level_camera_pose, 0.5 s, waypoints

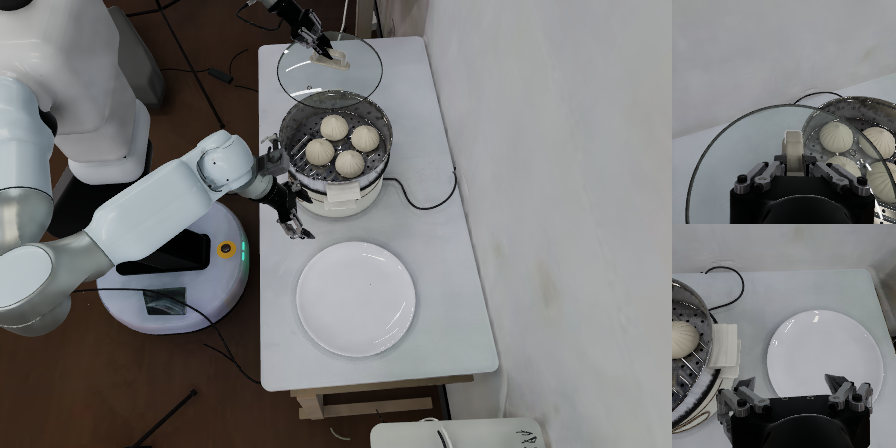R -55 919 473, 50 87 4, 8 0 -100, 90. L -15 868 933, 68 69 -24, -33 -1 -94, 20. Camera 1184, 0 89 45, 100 0 0
R486730368550587504508500400090 L496717483568569476467499406020

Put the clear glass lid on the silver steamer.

L500719450563570467454500411000
